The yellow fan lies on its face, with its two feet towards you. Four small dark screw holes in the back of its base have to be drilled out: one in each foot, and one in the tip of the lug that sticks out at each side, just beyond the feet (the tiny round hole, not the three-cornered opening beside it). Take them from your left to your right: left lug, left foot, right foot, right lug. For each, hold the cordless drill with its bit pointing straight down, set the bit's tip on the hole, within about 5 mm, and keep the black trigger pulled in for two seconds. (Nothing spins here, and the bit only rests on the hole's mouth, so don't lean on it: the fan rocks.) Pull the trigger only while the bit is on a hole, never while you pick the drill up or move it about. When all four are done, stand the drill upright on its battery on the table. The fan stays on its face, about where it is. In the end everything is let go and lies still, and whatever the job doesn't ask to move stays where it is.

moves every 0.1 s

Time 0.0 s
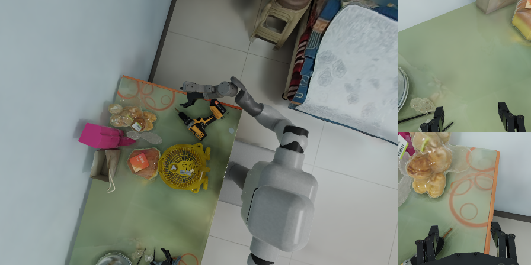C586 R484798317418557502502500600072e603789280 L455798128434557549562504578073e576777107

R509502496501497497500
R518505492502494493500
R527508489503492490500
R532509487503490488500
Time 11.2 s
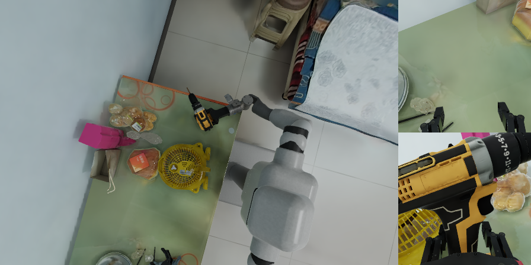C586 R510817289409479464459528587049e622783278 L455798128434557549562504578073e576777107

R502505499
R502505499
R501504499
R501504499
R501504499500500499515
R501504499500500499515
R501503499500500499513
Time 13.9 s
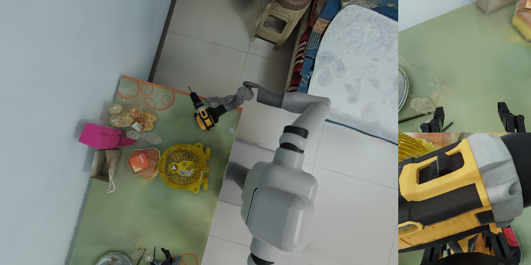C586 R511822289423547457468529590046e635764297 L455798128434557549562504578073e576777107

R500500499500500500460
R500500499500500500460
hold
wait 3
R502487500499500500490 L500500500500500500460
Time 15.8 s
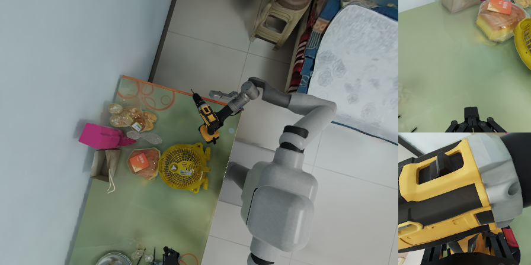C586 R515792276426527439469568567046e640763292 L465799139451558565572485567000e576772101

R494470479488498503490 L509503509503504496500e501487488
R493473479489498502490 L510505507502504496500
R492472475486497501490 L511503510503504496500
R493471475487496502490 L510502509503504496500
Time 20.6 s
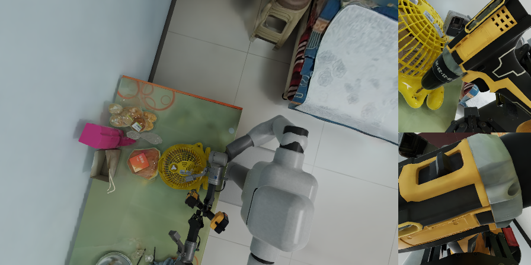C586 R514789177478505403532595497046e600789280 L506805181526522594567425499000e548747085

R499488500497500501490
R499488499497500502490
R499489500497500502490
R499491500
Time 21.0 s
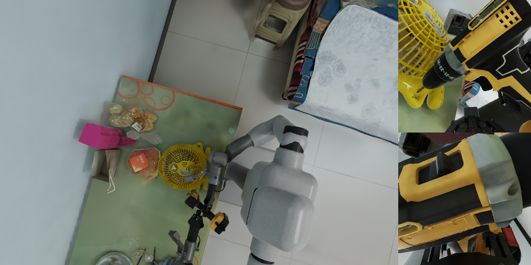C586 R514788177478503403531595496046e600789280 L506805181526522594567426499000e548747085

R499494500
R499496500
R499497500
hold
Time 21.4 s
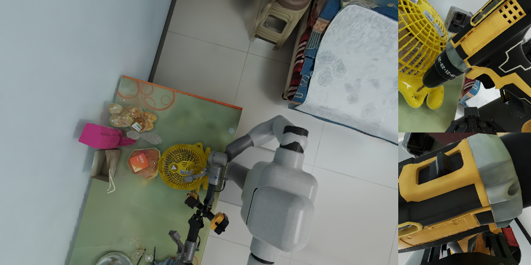C586 R514787177477502403531595495046e599790279 L506805181527522594567425499000e548747085

hold
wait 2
R501504500 L503504507500501499500
R501509500 L505508514
R502513500 L506508516
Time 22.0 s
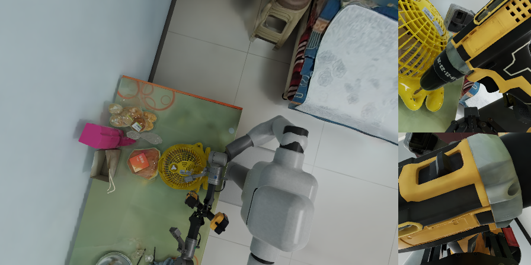C586 R514788177478501403530595494046e599790279 L508807184527522594566425499000e548750086

R502512500 L506505514
R502507500 L504503508
R501505500 L503501506
R501505500 L502501507e496499500
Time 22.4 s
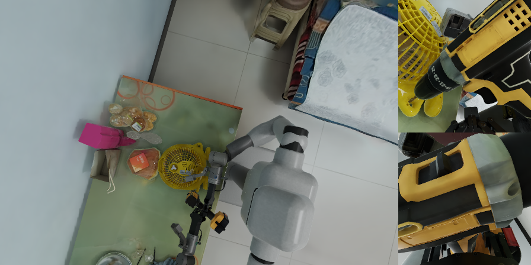C586 R514790177478501403530595494046e600790279 L509808188527522594566425498000e548752087

R501505500 L501498505e494495499
R501505500 L500495501
R501504500 L499494500
R501504500e499498506 L500496500
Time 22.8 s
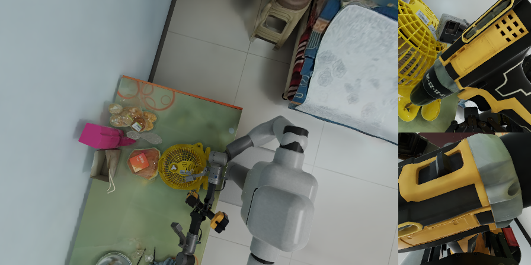C586 R514790177477501403530595494046e600790279 L509806189527522594566425498000e547750086

R501503500e499498507 L500497500
R502505500 L500496500
R501504500 L500493500
R501505500 L500494500
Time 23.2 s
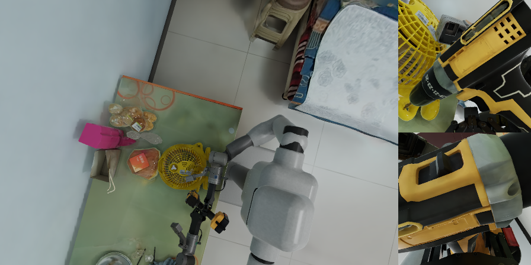C586 R514790177478501403530595494046e600789280 L509805188527523593566425499000e546748086

R501505500 L500496500
R501504501 L500497501e497496499
R501503501 L500497501
R501503500 L500497501
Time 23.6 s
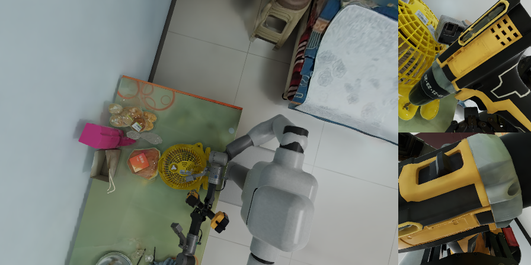C586 R514791177477501403530595494046e600789280 L509805188527523593566425499000e546747085

R501502500 L499497501
L500498501
hold
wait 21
R499499499 L500504500
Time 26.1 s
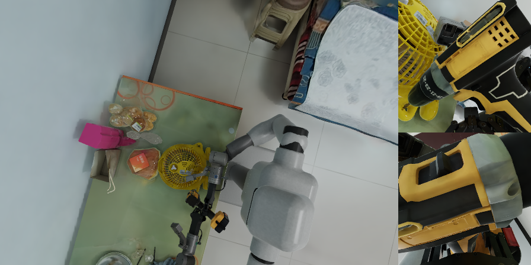C586 R514791177477501403531595494046e600789280 L509805188528522593566425499000e546748086

R499497499 L500508501
R499495499 L500508498
R498490500 L501505495
R499487502 L499503484
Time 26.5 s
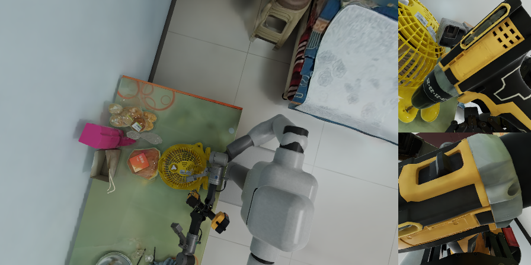C586 R515790177478502403532595495046e601789281 L509805188528521594566425497000e546748086

R500487504498501501490 L498500475
R511487511498503501490 L506500478498502500500
R521483518497505501490 L518502483496504500500
R517484514497504501490 L516503490496503500500e494477495
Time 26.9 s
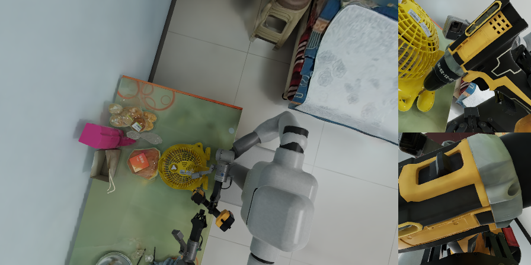C586 R521788181475502403531595494046e608786284 L511802181530521593567426495000e545740084

R515490513497504501490 L518506502496503500500
R514492514497504502490 L523508511496504499500
R515494513497503501490 L524507512497504499500
R512493510497502501490 L518506509498502499500
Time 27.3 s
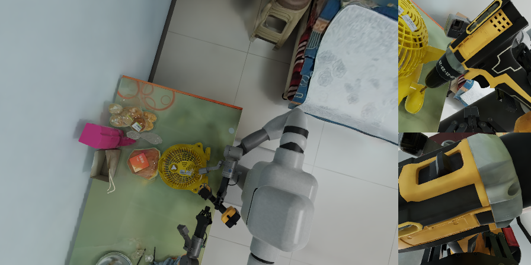C586 R527787185471500404531595491046e617782287 L517802185533523592568427494000e544738083

R506494507498502502490 L514508507
R502494504 L511510506498501499500
R500494503 L509510505497501499500
R499494503 L506508504
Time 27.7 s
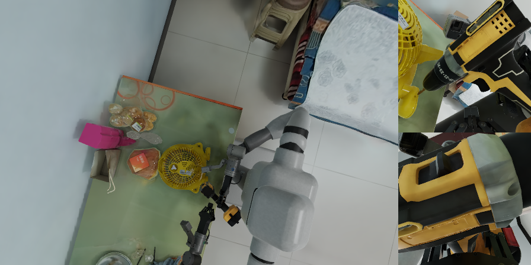C586 R530788186470500405530595491046e620780287 L521803189534523591567426494000e545740083

R499494503 L505508503
R498495503 L505508502
R499495502 L505508502
R498495502 L506509501
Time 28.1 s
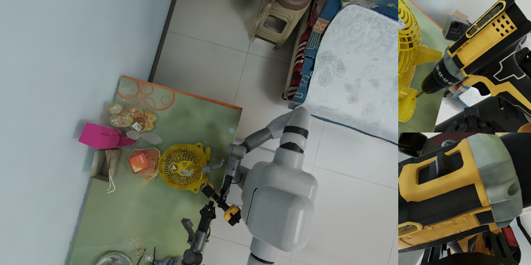C586 R531789187470500405530595490046e621780288 L522804191534523591567426494000e546742084

R498494502 L505508501498501500500
R498494502 L504508499
R498493502 L503507498
R497493502 L503507497
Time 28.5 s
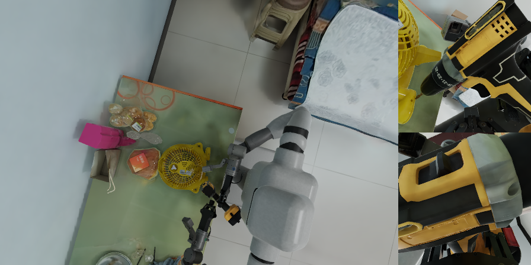C586 R531789187470500405530595491046e621780288 L523804192534523591568427493000e546743084

R497493502 L502507497
R497492502 L502507497
R497494501 L502507497
R498496500 L502505498
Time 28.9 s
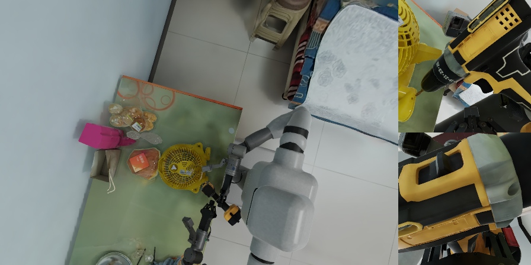C586 R530788187469499405529595489046e621780288 L523805192535524591568426494000e546743084

R499497500 L501503498
R499498500 L501502499
hold
hold
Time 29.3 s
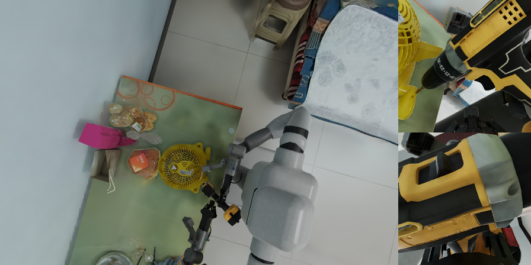C586 R530787187469498405529595489046e621780288 L523805192535525590567426495000e546743084

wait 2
R500503500499501500490 L503502506
R500505500 L505505512
R501508500 L505503515
R501508499 L504501514
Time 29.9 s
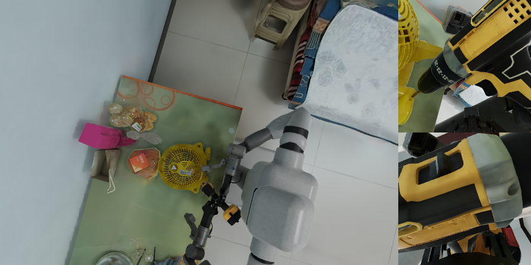C586 R530789188468497405528595488046e621780287 L525808196535526590567426495000e547747085

R501506499 L503499511
R501504499 L502498509
R502503499e497499506 L500495505
R502503499e497499506 L500493503
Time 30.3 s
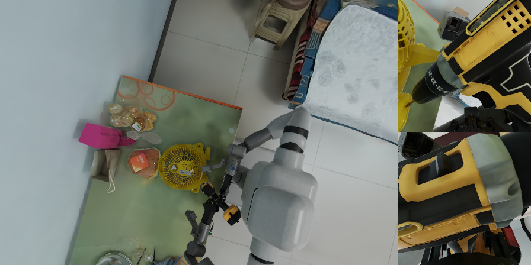C586 R530789187468497405528595487046e621780288 L526807198535525590567426495000e547749086

R502504500 L499492501
R501504501 L499495501
R501504501 L499495501
R501504500 L499494501
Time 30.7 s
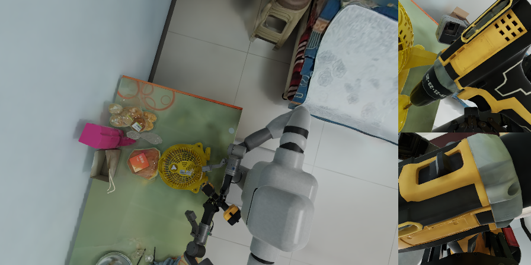C586 R530789187468496405528595487046e621780288 L526805199535526590567426495000e547748085

R501504500 L499492500
R501505500 L499493501
R501505500 L499494502
R501504500 L499495502
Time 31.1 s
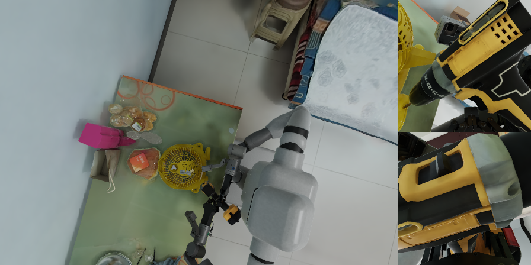C586 R530790187468497405528595487046e621780288 L526805198535526590567426496000e547747085

R501502500 L499495502
L499496502
L499496501
L499496501
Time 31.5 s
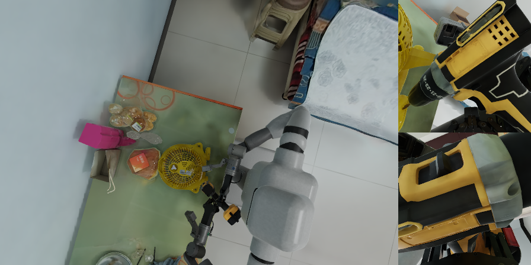C586 R530790187468497405528595488046e621780288 L526804198535526590567426495000e547747085

L499497501
L499498501
L499498501
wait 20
R500499500 L500504501
R499498500 L500509501
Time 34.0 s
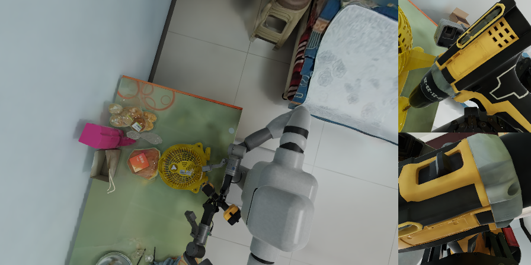C586 R530790187469498405529595488046e621780288 L526804199535525590567426494000e547747085

R499495500 L501508498
R499491500 L501506494
R496481503 L498495494498501499500
R492472506497502501490 L494484496496502499500
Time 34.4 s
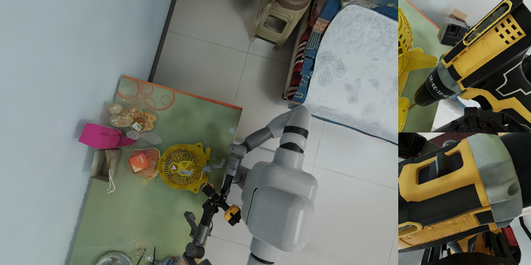C586 R530786188469498405530595488046e621779289 L525802198535524590567426494000e546747085

R484464514495506502490 L485474498495506501500
R479461520495508502490 L478471497494508502500
R479459527495507503490 L469469501494506503500
R480457531495506504490 L466470505495505503500
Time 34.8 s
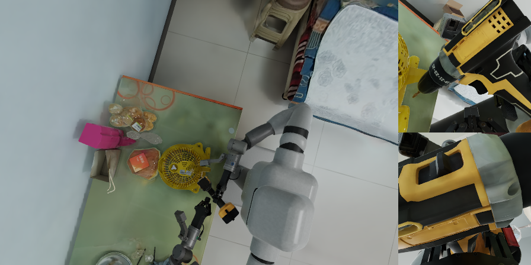C586 R524773196461492408528594480046e622777293 L516788199544530585567426492000e540748088

R484469534497506504490 L475479515497504503500
R490477535498505505490 L484488524497503503500
R495482531498503504490 L490494523497503502500
R501492529499503503490 L498504525498502502500
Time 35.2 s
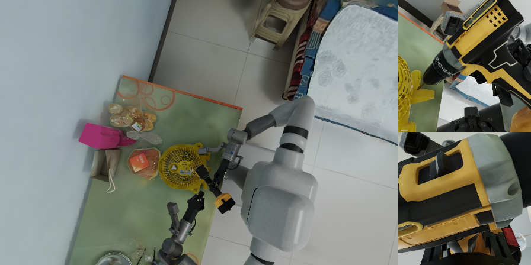C586 R521767209456489411523595477046e624772299 L510781208547533582569429489000e532757095

R507501530500503503490 L507514528499501501500e489516516
R509505527 L512517526e490512514
R508509523500502500490 L514521523499502500500
R510513519 L517525522
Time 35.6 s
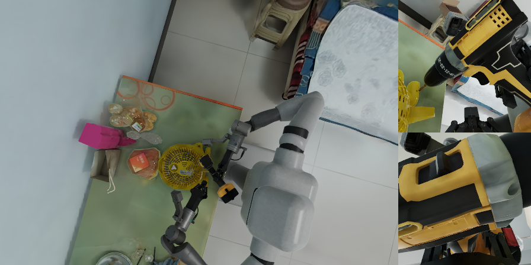C586 R525771218454490412522595478046e630765302 L514786219548532582570430487000e529764101

R510514516501502500490e509485507 L516526520499501499500
R506514513501502499490e504486510 L516529516500500497500
R504515509502501498490 L514530512501500496500
R503514506502501498490 L513529509500500496500e502507505
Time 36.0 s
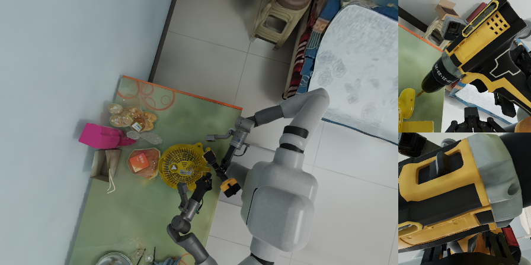C586 R529780222453495412525595481046e633760304 L520793226549528583568429483000e530769106

R502508505 L510525507499500496500e501505505
R500501504e497495507 L506518502
R498500503499501501490e495496508 L504517500
R498503502 L504519500
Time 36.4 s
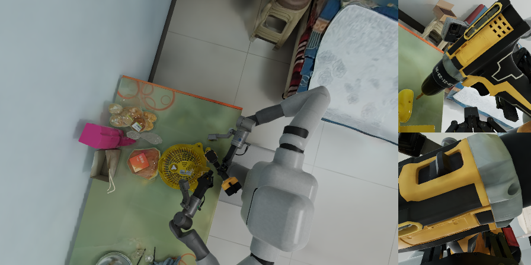C586 R530784223453497412526595483046e632759306 L522798228550526583567428482000e530771107

R497504503500500501490 L505519500498500499500
R497500503 L504517500
R497498502 L504516499
R496498502499501501490e496498505 L504515499498500499500
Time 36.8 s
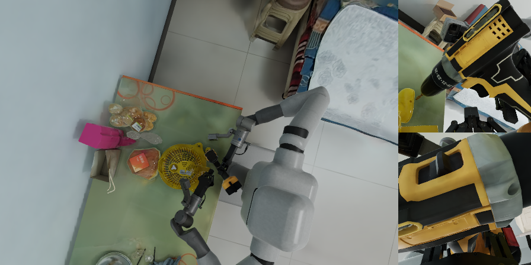C586 R531787223454498411527595484046e632759305 L523801229550525583566427482000e531772108

R496498502e495497506 L504515498
R496498503 L504515498
R497498502 L504514499498500498500
R496496502 L503512498
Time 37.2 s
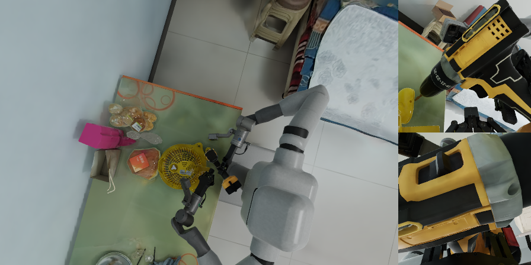C586 R531789224454499411528595484046e631759307 L523803230550523583565427481000e531773108

R496493501 L503511497
R495492502 L503510497
R495492502 L502510497
R495492502 L502510497
R496492502 L502510497
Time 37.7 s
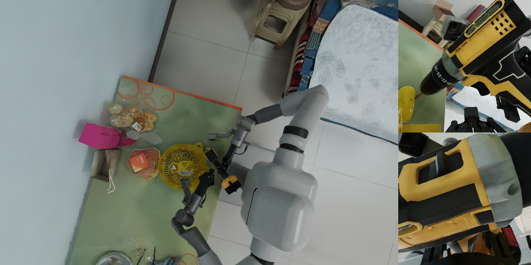C586 R531788224453498412527595484046e631759307 L523804230550524583565426482000e531773108

R497495501 L502506498
R498496500 L501504499
R499497500 L500502499
L500502500
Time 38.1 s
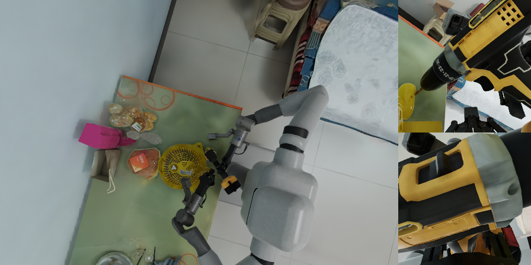C586 R530787224453497412526595483046e631759306 L524805229550525583565426483000e532773108

hold
hold
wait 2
R500503500 L504502506
R500506500 L507504512
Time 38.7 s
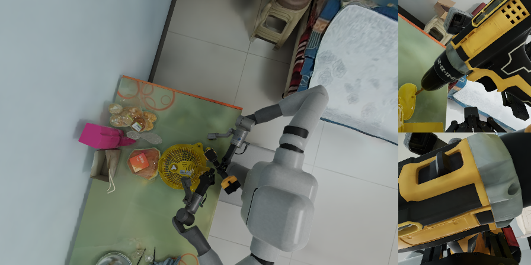C586 R530787224453496412526595483046e631759306 L524806231550525583565426483000e532774109

R500507500 L509504513
R500506500 L508503511
R500504500e497498505 L505502506
R500503500e496497506 L504500505
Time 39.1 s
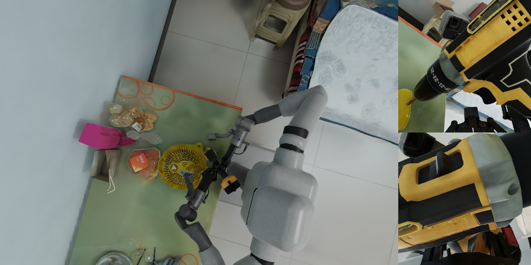C586 R530789224453496412526595482046e630760307 L527807234550525583565426483000e532776112

R500504500 L503499506
R500504500 L502496504
R501503500 L501493502
R501502500 L500492501
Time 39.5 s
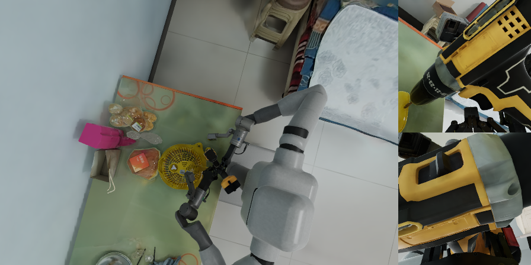C586 R530789224453496412526595483046e630759307 L528806236550525583565426483000e532777113

R500502500 L499494501
R501503500 L499495501
R501503500e498497504 L499493501
R501503500e498496505 L499491501
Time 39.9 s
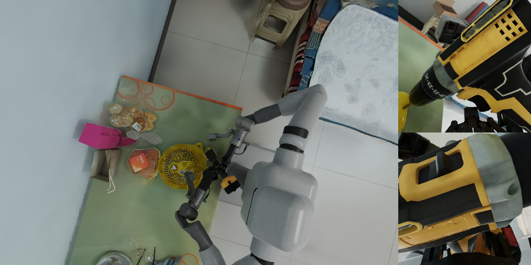C586 R530789224453496412525595482046e629759308 L528805236550526582565425484000e532777112

R501504500 L499492501
R501503500 L498493501
R501503500 L498494501
R501502500 L498494501
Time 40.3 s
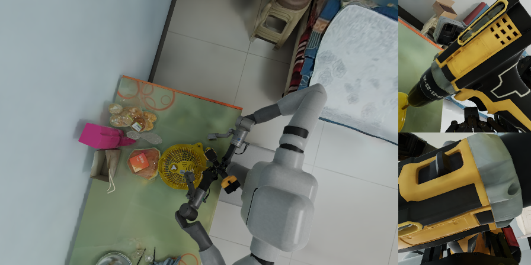C586 R530790224453496412525595482046e629759308 L528804236550526583565426484000e532776112

R501502500 L499495501
L499497501
L499498501
L499498501
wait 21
R500499500 L500503500
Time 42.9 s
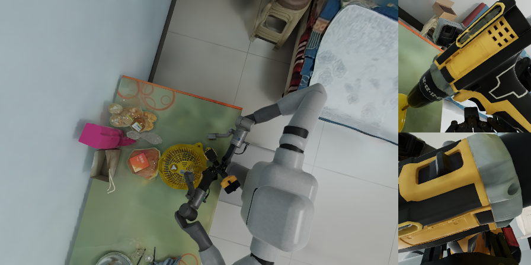C586 R530790224453496412525595482046e629759308 L527804236550525583565426483000e532776112

R499498500 L500508500
R499495499 L501508498
R499491499 L501506495
R498487503499499500490 L493503485498499501500
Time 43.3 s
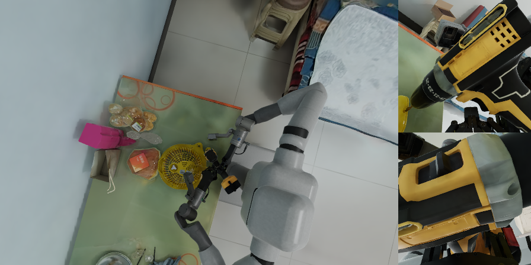C586 R530790224453498412526595484046e629758309 L527804236550524583565426482000e532776112

R496486506499498501490 L484500476498497501500
R491486518499491502490 L479500484497491500500
R484483529497486503490 L478505494495485500500
R483488525499492504490 L490506497496490500500
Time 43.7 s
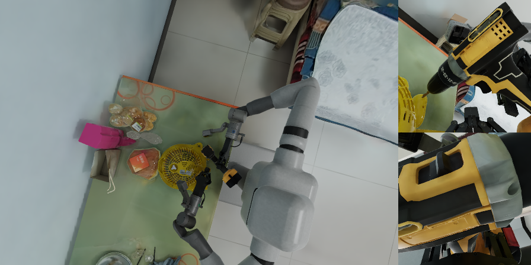C586 R529787231467498406529595487046e620757315 L517801232537525590568427492000e535774107

R483491523499493503490e469497517 L496509507497491500500
R487492523497489502490e463499516 L496510517496489500500
R482492526498490503490 L499508518497490499500
R485491516497495502490 L501508510498495499500e514512509
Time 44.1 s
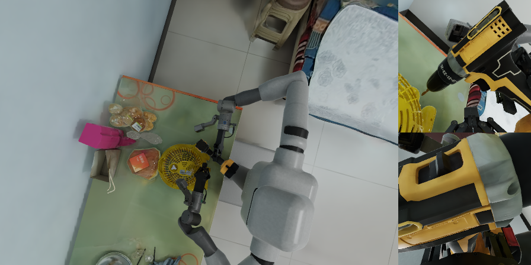C586 R525787239480496402530595490046e608756321 L514801238524526594569427503000e540778109

R489493510498497502490 L503511508498498499500e510511510
R493494506498498502490e482490509 L504513509497498499500
R492493506 L504514508496498499500
R491493505498499502490 L506514506497499499500
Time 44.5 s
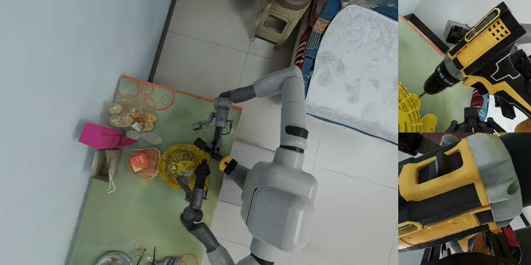C586 R525789242484496401531595491046e602752324 L513801242520526594568427505000e542781113

R493493504 L506513505
R492491503 L505514504497499500500
R493491502 L504513503497499500500
R494492502498500502490e490494504 L505512502497500499500
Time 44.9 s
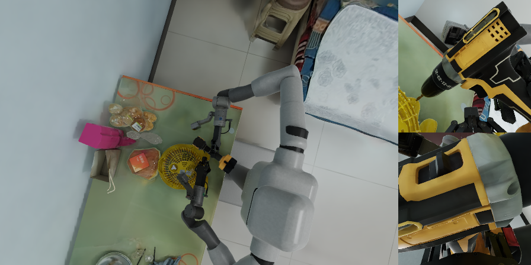C586 R524789242485496401531595491046e599751325 L513802245519526595568427506000e543783115

R494492503e489493504 L505512503497500499500
R492492504498500502490 L505512502497500500500
R492491502 L505511500497500500500
R494490500 L504511498497501500500
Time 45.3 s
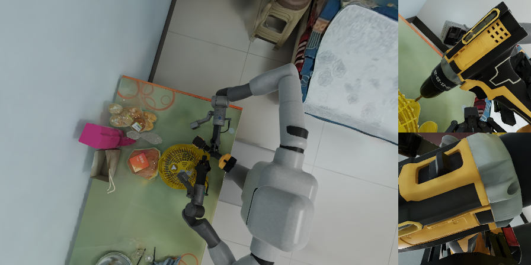C586 R524790244486496401530595492046e597750326 L513803246518526595568427507000e543783116

R494489499497501501490 L505510497497501499500
R494489499 L504511497497501500500
R495490500 L504510497497501500500
R496493500 L503508498
